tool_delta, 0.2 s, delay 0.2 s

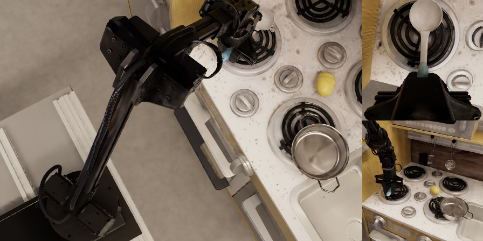R 87 859 327, 1 100 0, 71 0 -70, 16. Camera 923, 0 97 23, 100 0 0

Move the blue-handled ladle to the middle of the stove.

R500500497500501500493
